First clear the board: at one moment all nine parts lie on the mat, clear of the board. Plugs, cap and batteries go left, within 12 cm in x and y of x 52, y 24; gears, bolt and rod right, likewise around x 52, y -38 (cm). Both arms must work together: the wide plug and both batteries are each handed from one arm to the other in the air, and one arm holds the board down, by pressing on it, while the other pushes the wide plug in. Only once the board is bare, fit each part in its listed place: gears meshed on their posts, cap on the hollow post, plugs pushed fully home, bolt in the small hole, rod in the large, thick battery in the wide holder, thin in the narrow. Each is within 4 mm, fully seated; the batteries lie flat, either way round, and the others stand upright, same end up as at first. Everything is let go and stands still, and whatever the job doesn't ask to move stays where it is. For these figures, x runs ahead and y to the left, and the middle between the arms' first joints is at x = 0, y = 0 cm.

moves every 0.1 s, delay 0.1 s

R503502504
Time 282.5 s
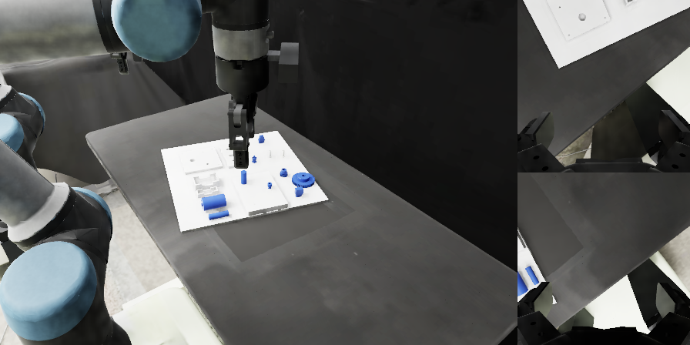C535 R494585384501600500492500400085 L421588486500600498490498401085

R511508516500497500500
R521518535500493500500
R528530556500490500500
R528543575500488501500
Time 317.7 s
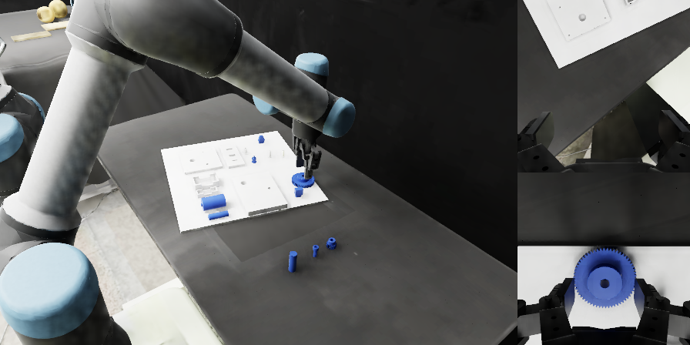C535 R529654470500600500531500405050 L421588486500600498490498401085

R499515500
R499510499
R499504499
hold
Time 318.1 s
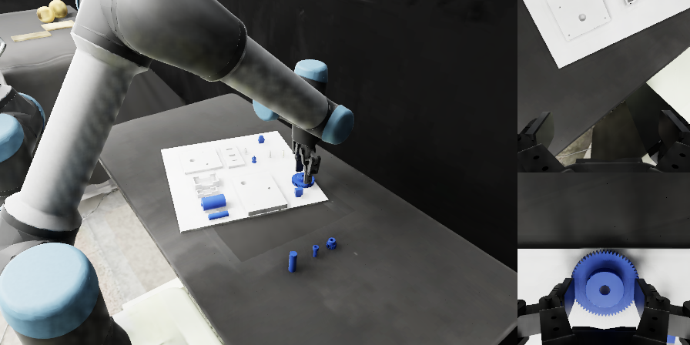C535 R529657470500600500531500405050 L421588486500600498490498401085

hold
hold
R500500500500499501460
R500500500500499501460
R500500500500500500460
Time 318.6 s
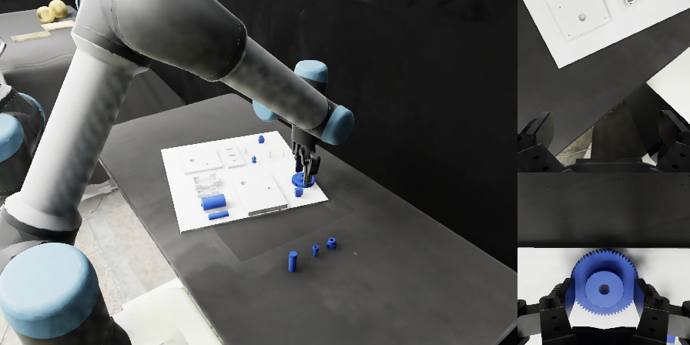C535 R529658470499600500532500405034 L421588486500600498490498401085

R501500500500500500466
R501500500500500500469
R500500500500500500469
R500500500500500500469
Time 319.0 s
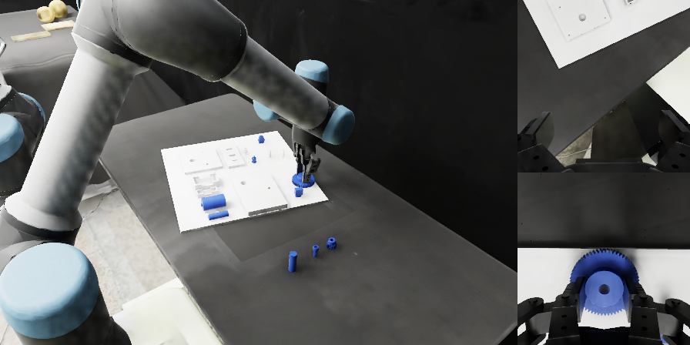C535 R529658470500600500531500405031 L421588486500600498490498401085

hold
hold
hold
hold
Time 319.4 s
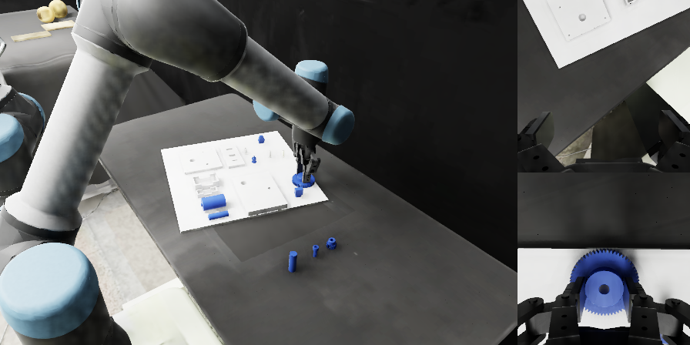C535 R529657470499600500531500405031 L421588486500600498490498401085

R500498500
R500495500
R500491500
R501486501
R504477495
R507469489
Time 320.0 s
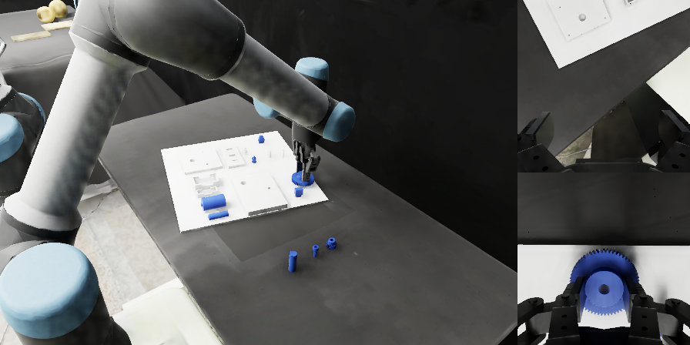C535 R529654469499600500532500405031 L421588486500600498490498401085

R512465480
R514465476
R510477483
R504488493
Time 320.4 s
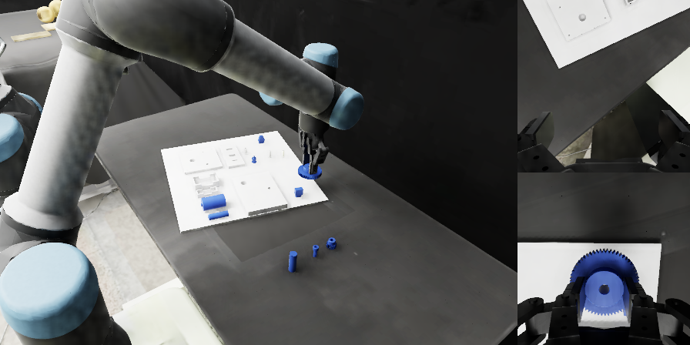C535 R533643462499600500532500405031 L421588486500600498490498401085

R500497500
R500497500
R500498501
hold
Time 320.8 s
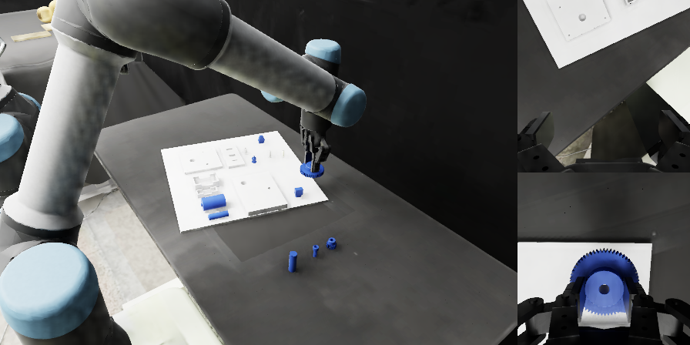C535 R533643462499600500532500405031 L421588486500600498490498401085

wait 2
R510504487
R532515454
R554529413
R560537385
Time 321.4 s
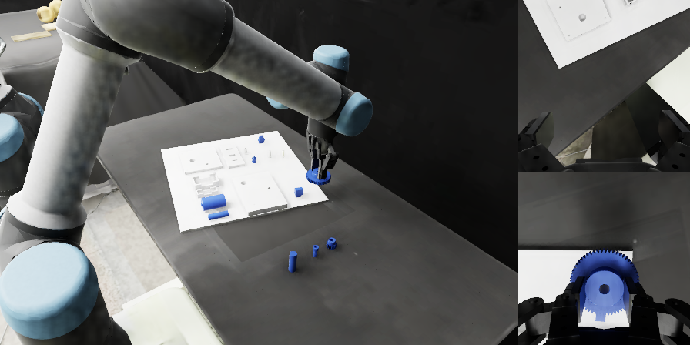C535 R545650442499600500532500405031 L421588486500600498490498401085

R549535386
R529524416
R513511459
R503503489
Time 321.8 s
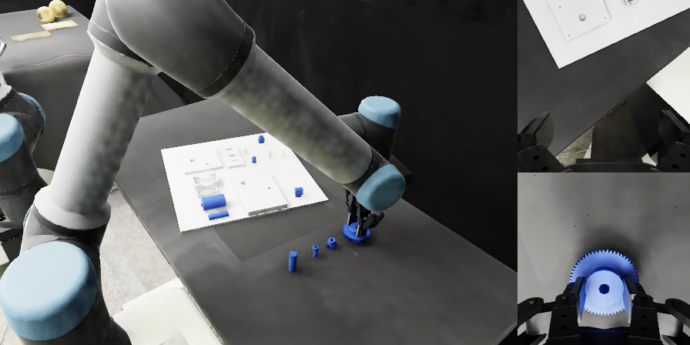C535 R556658415499600500532501405031 L421588486500600498490498401085

hold
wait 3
R500502500499500499490
R500502500
R499503500
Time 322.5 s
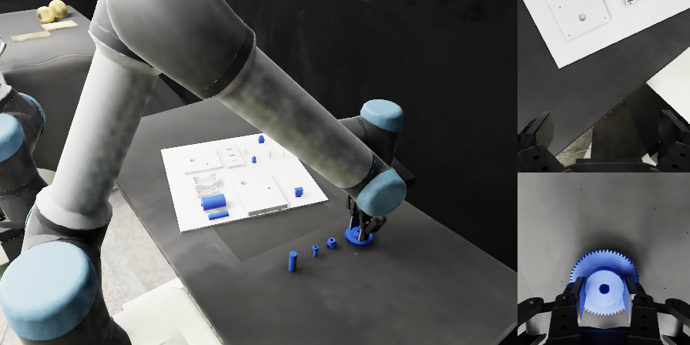C535 R556658415501600500532499405031 L421588486500600498490498401085

R499503500
R499503500
R500503500
R500503500
R499504500
R500503500
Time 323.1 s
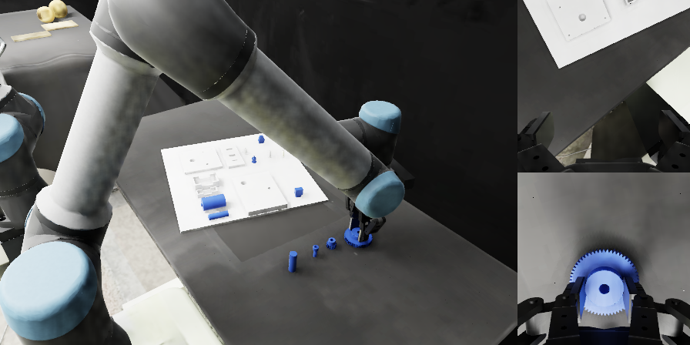C535 R556659415500600500532499405031 L421588486500600498490498401085

R500503500
R500502500
hold
R500502500
R500503500
R500500500
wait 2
